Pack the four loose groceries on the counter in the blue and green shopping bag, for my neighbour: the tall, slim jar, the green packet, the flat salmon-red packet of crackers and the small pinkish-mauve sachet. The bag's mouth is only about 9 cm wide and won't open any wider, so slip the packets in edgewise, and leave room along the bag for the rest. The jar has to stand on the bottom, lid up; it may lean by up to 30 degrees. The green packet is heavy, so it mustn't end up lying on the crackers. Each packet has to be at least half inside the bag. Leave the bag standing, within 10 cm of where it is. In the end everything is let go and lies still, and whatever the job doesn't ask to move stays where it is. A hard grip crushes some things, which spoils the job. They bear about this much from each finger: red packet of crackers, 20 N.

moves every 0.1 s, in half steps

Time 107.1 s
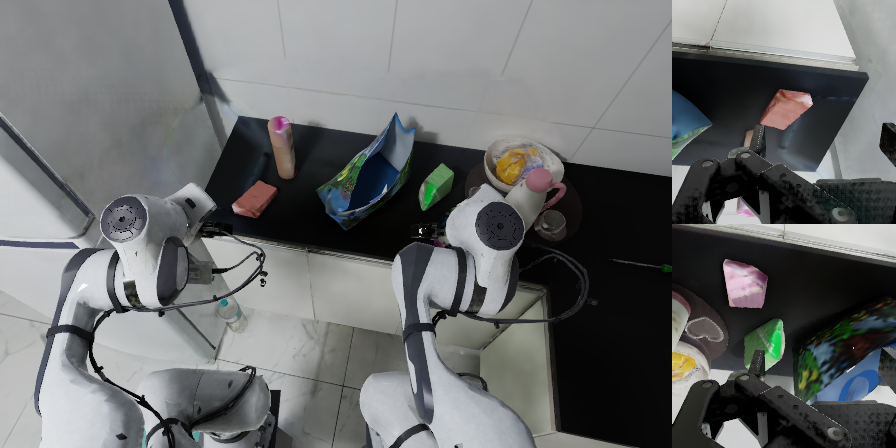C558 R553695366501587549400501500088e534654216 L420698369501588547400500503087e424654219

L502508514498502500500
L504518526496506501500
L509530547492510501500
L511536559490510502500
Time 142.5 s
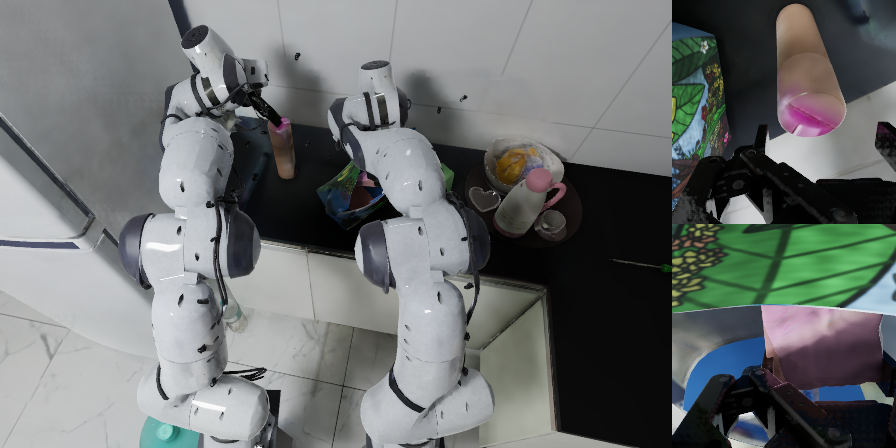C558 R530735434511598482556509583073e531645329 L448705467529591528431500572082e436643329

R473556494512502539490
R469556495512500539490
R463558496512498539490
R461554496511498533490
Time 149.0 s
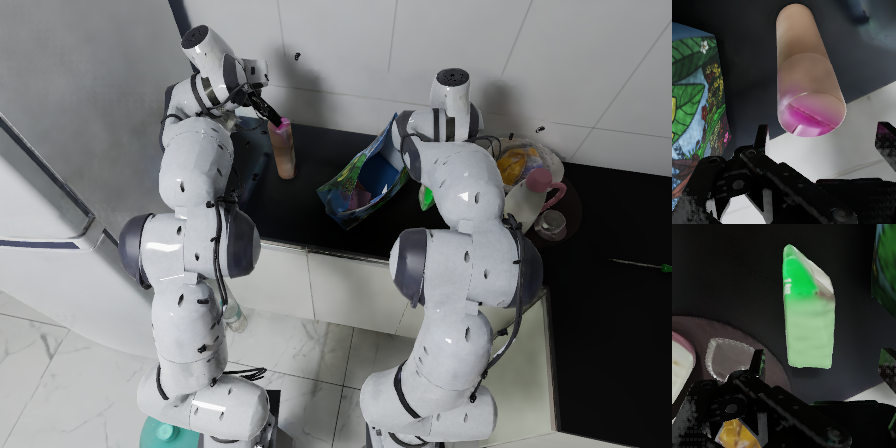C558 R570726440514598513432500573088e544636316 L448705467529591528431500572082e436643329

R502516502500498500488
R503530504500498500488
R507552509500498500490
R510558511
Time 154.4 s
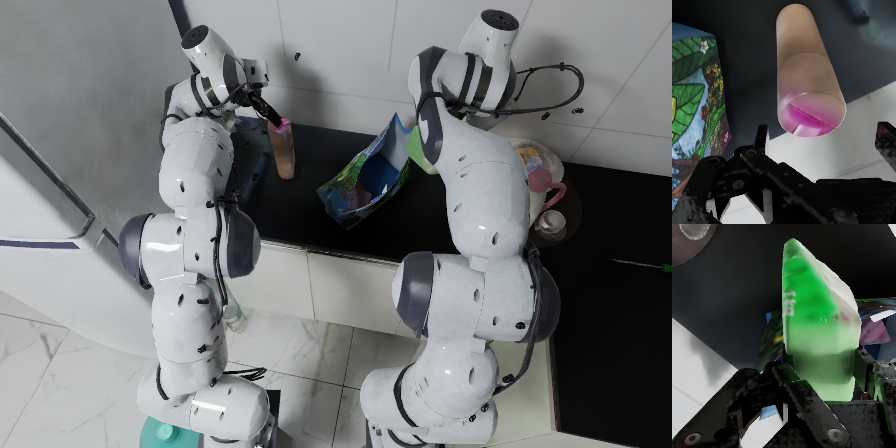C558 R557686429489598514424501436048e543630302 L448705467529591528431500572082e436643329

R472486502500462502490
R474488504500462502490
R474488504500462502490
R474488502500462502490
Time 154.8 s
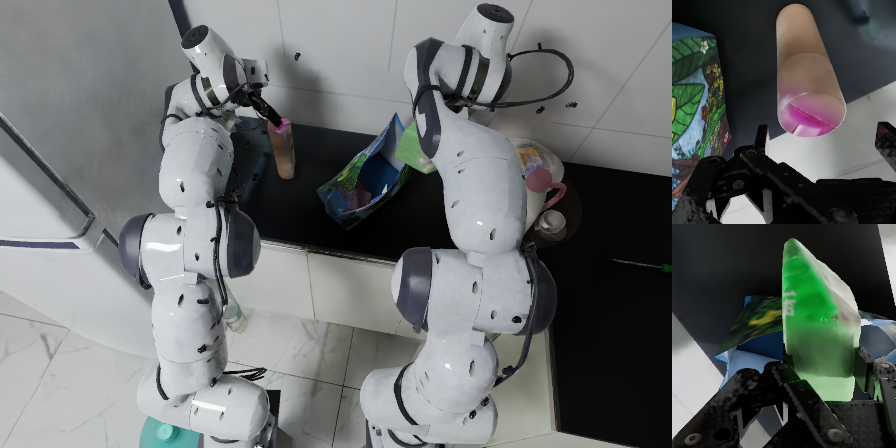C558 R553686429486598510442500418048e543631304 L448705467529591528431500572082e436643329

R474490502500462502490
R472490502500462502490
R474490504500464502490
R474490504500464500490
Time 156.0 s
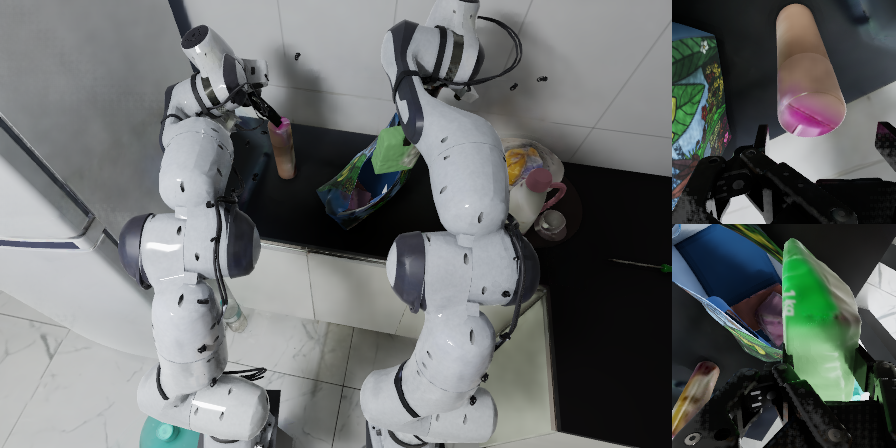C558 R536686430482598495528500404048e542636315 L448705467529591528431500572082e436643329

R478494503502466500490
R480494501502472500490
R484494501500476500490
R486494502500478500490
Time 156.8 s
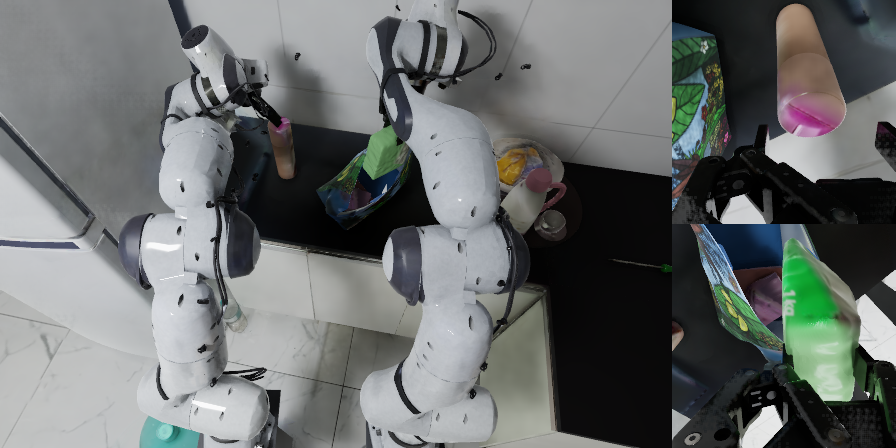C558 R531687430485598490558500418048e541638320 L448705467529591528431500572082e436643329

R496494501
R500492502
R498492500
R496492501
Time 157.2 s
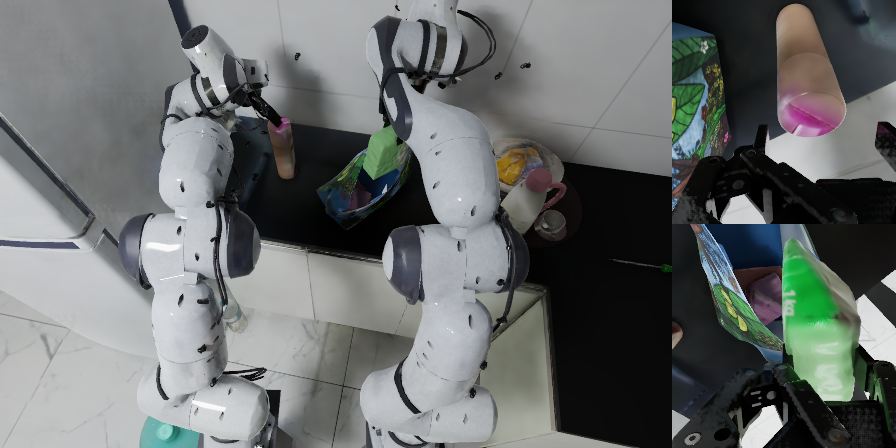C558 R531687431485598489558500419048e541639320 L448705467529591528431500572082e436643329

R496492501
R498494500
hold
hold
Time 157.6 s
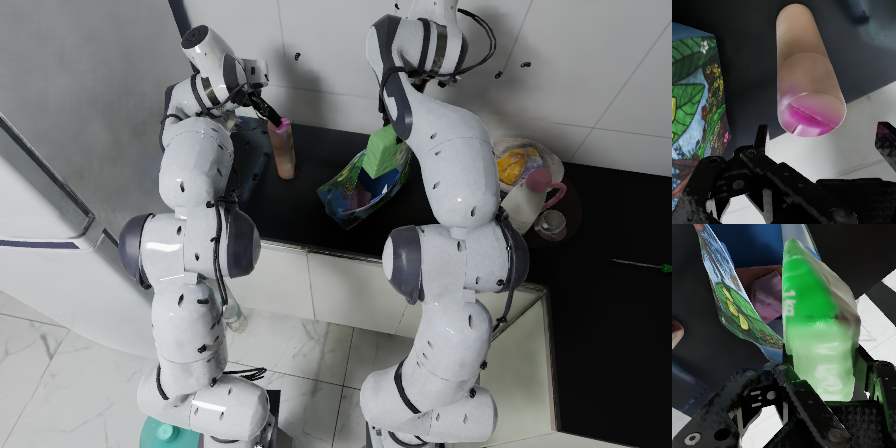C558 R530686430485598490558500419048e541639320 L448705467529591528431500572082e436643329

hold
R499514508504492497490
R498528514506484497490
R500548524509478494490
R500558528511472494490
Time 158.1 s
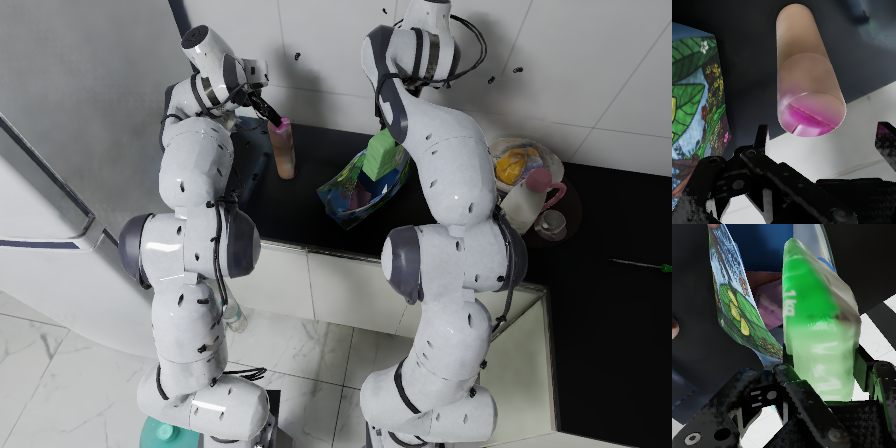C558 R530691433487599491567502426047e541639321 L448705467529591528431500572082e436643329

R504558526506476499490
R503556518499482504490
R507552517497488505490
R507552519498490502490
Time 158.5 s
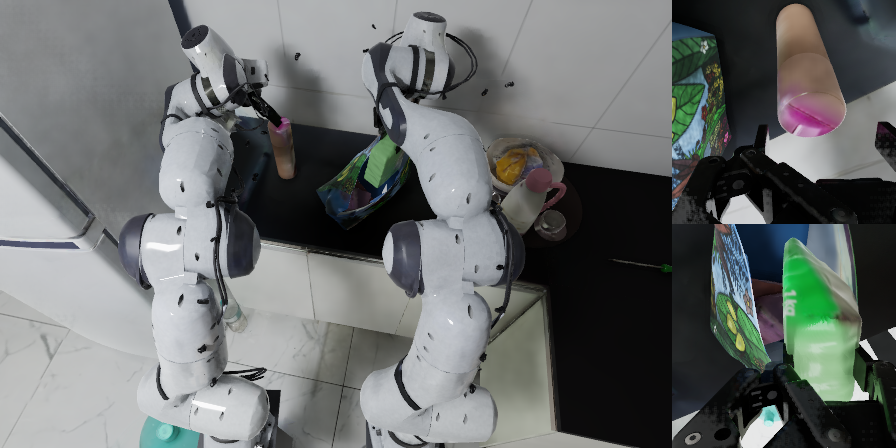C558 R531704438487599491577504437047e542641324 L448705467529591528431500572082e436643329

R505554519505492495490
R511558520511496492490
R511554519517506491490
R510550515517516493490
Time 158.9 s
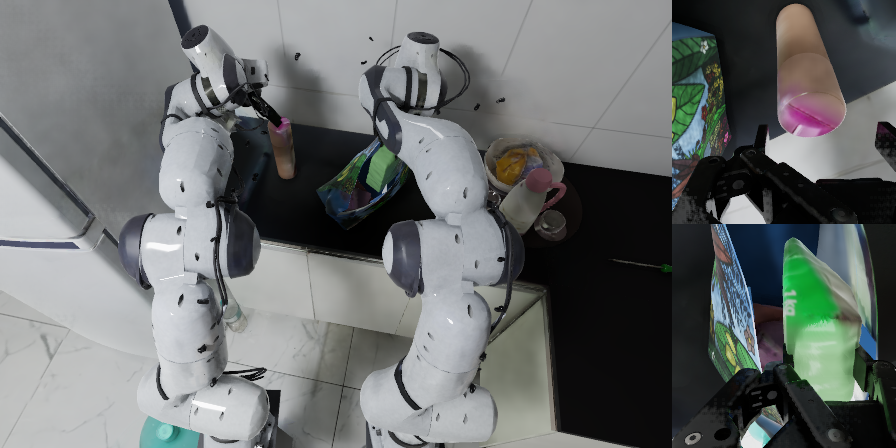C558 R533716443490600499577506436047e542641324 L448705467529591528431500572082e436643329

R510542513515526496490
R506540511512532496490
R504528510508532499490
R501522508508532499490
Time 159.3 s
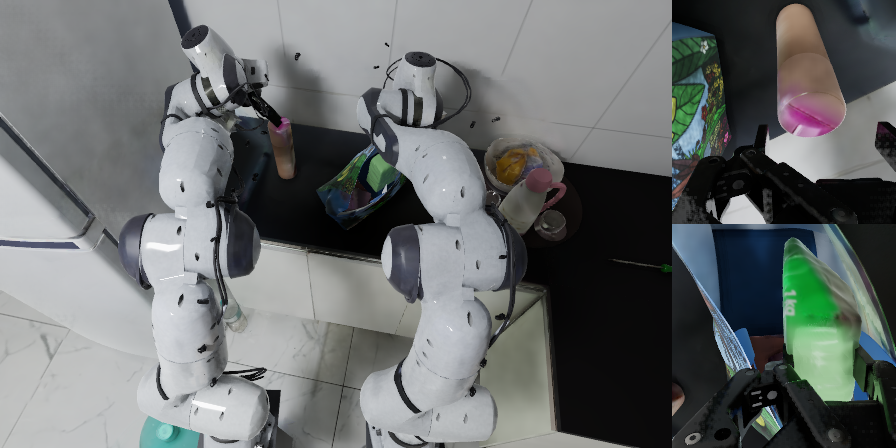C558 R534723445493599508560511421047e541639321 L448705467529591528431500572082e436643329

R503514506504530501490
R501514506504528501490
R499512506503528504490
R497512507505528503490
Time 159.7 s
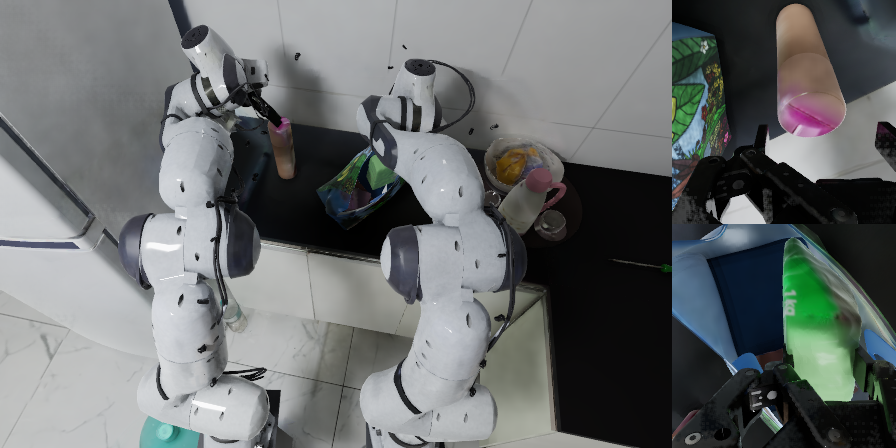C558 R534726447493599512540514410047e541639321 L448705467529591528431500572082e436643329

R497514505503528506490
R497512505503528506490
R497514507503528508490
R495514507506528509490
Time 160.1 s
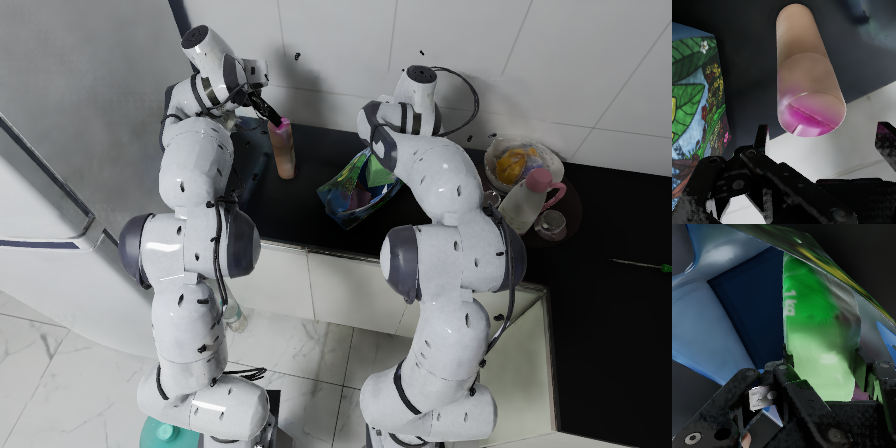C558 R534729448490598515519517403047e540639321 L448705467529591528431500572082e436643329

R495518507508526511490
R497518507508526511490
R497518507508526511490
R495520507508524511490
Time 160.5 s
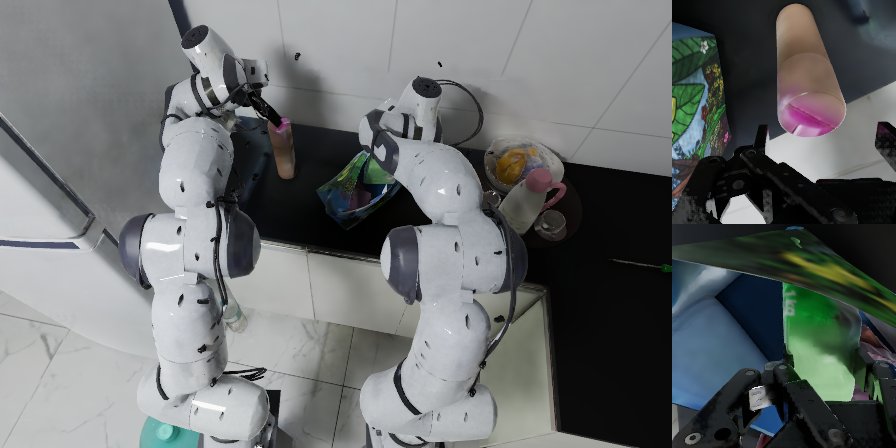C558 R533733450486596522498522403047e541638320 L448705467529591528431500572082e436643329

R493524507510524511490
R493526507510526511490
R491528509507526509490
R489530510507526507490
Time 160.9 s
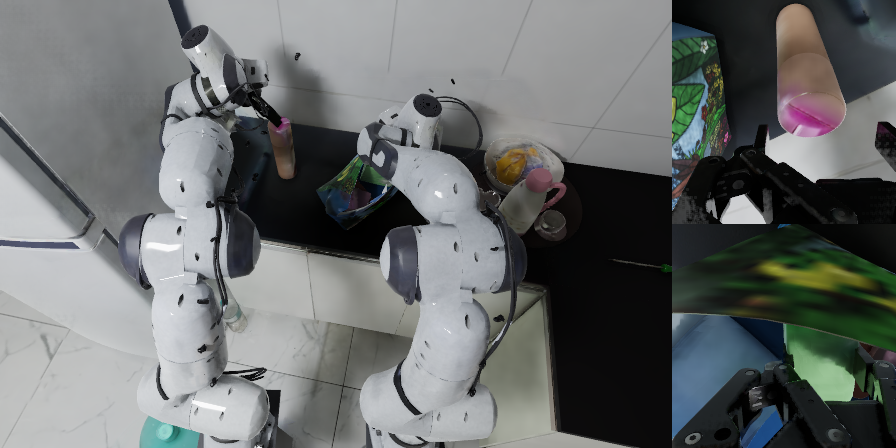C558 R532739452483594530477526406047e540639321 L448705467529591528431500572082e436643329

R490530514507526507490
R490530512507524507490
R487514492497508509490
R482506478489494506490
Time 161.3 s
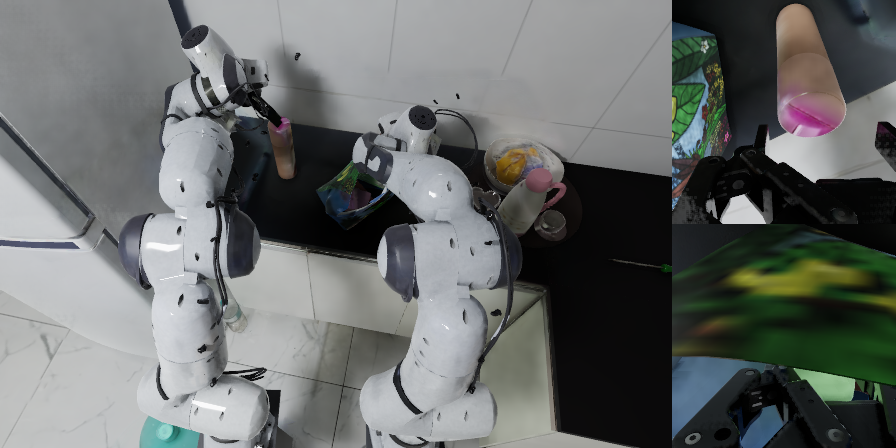C558 R529743453482593533465525410047e540640322 L448705467529591528431500572082e436643329

R482502473487488506490
R490500485492492503490
R490500489493494505490
R490500487491494506490
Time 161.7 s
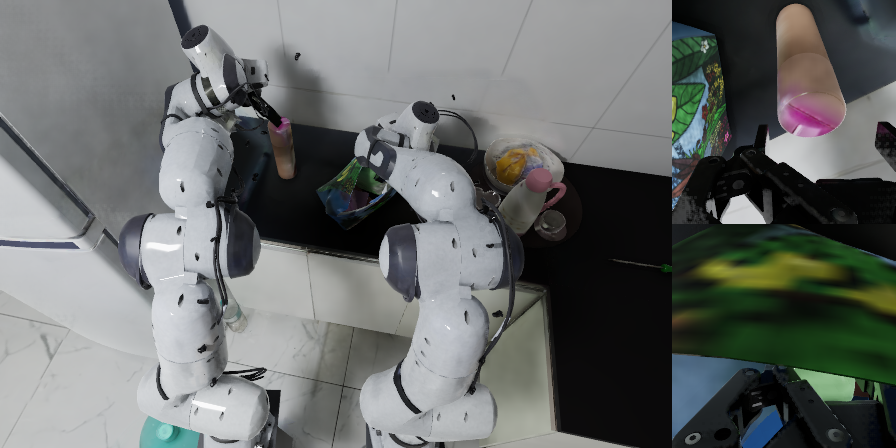C558 R527744449477594525470518406047e540640322 L448705467529591528431500572082e436643329

R488498488491494507490
R488500488491494507490
R486502486489494508490
R491500491493494505490
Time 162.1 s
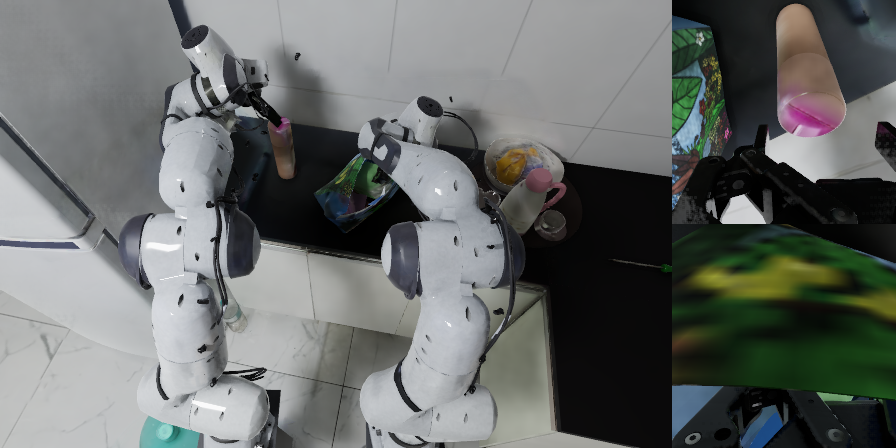C558 R525744447472594517473510404047e541640323 L448705467529591528431500572082e436643329

R496498499
hold
hold
hold
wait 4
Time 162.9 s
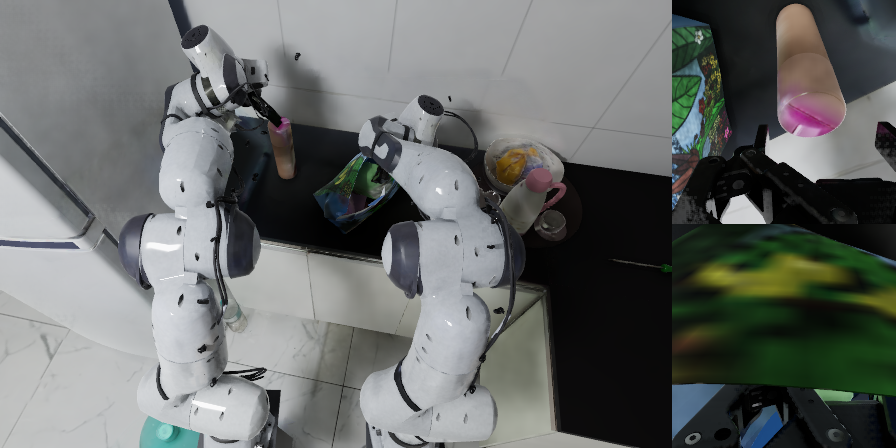C558 R525744447471594517474509404047e541641324 L448705467529591528431500572082e436643329

R500500498500500500517 L502512502500500500505
R500500498500500500517 L507524503500500498505
R500500498500500500517 L514540510500500498505
R502500498500500500512 L516546514
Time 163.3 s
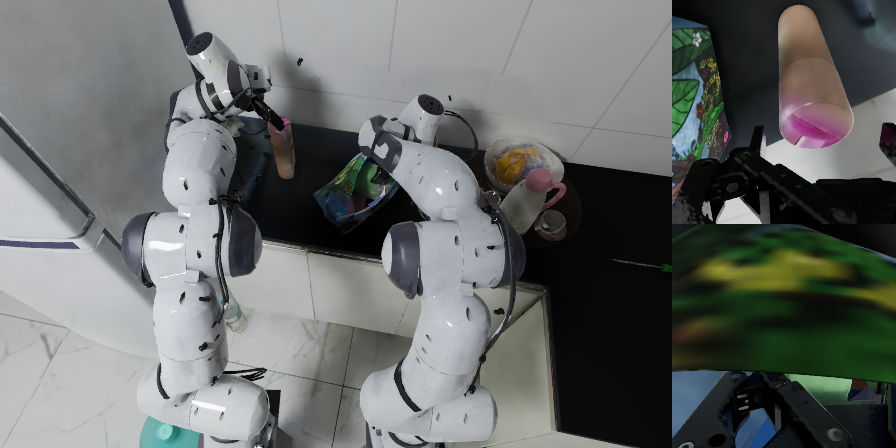C558 R525743447471594517474509404061e541640323 L449709468530591528430501572087e437643330

R503490495500504498500 L516546514
R507478495500506498500 L516542514
R511452490499510496500 L514532512
R514442484497514494500 L512530512
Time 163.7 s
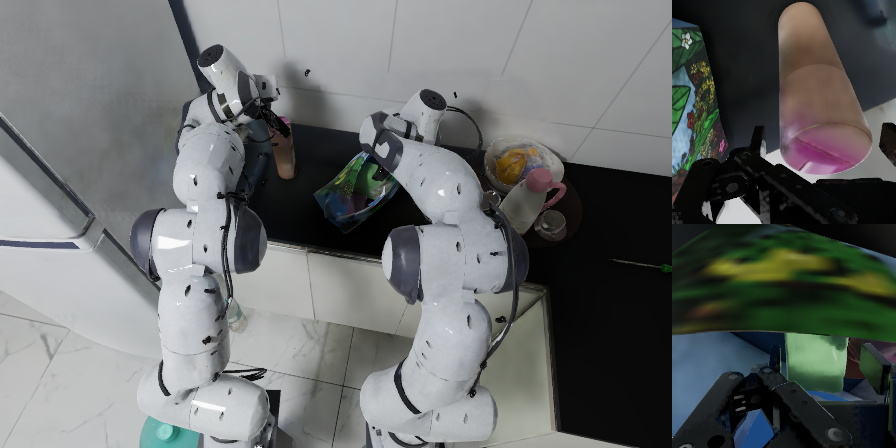C558 R526736446473595519468509406064e541638319 L452719471529591528430501572087e438646333

R515436481495514495500 L507514507
R515438479495514497500 L503502504
R518448485496512499500 L500496500
R524450482496512499500
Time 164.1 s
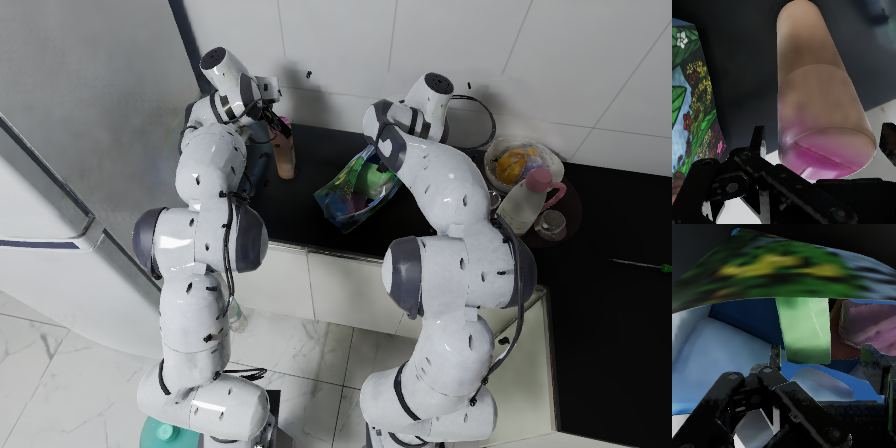C558 R529723442476595519459508409064e540634312 L452721472529591528430500572087e438647334

R529448477496514499500
R530450475496512499500
R536456470496512499500
R544466469496512499500
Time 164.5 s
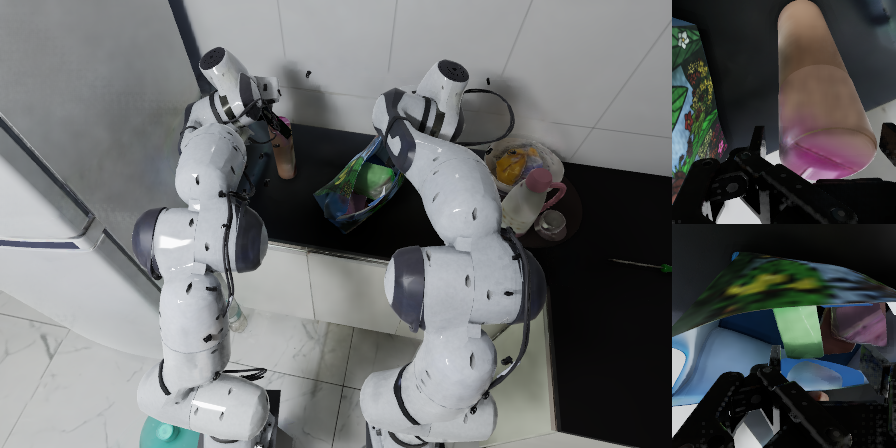C558 R536713437478596518451505413064e541632306 L452721471530591528431501572087e438647334

R533480479498506498500
R531482477498506498500
R538484474498508500500
R557478463498510500500
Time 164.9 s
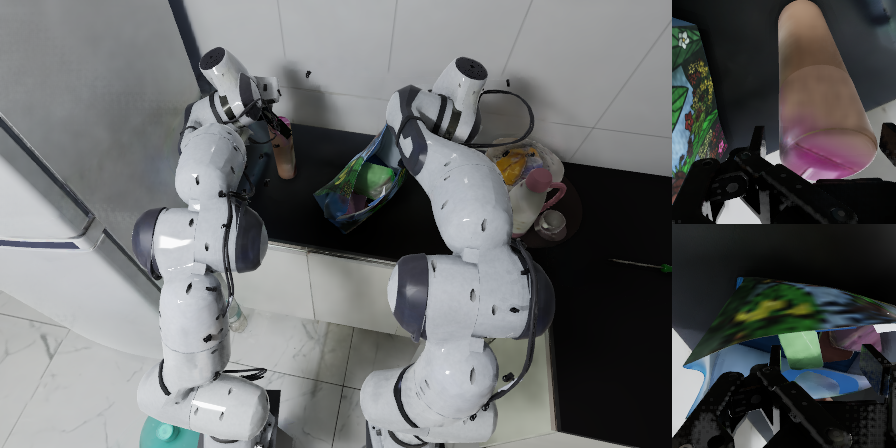C558 R544708431479596518446504416064e541630301 L452721471530591528431501572087e438647334

R557476461498508500500
R551486466496508501500
R553488465496508501500
R557486465498506500500
